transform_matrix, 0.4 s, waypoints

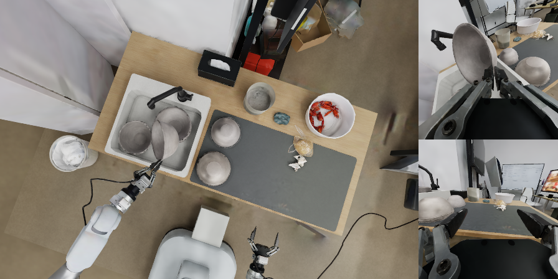R 423 -218 132, 100 3 3, 3 -100 5, 101. L 585 328 266, 85 -35 -39, -48 -84 -27, 8. Camera 649 139 1324, 8 2 -100, 29 -96 1
right matrix: -0.032 0.025 0.999 0.423 0.051 -0.998 0.027 -0.218 0.998 0.052 0.031 0.132; gripper: 0.101
left matrix: 0.230 -0.475 0.849 0.585 -0.419 -0.836 -0.355 0.328 0.879 -0.274 -0.391 0.266; gripper: 0.008

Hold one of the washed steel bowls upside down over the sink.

left matrix: 0.210 -0.398 0.893 0.564 0.205 -0.875 -0.438 0.330 0.956 0.275 -0.103 0.278; gripper: 0.000
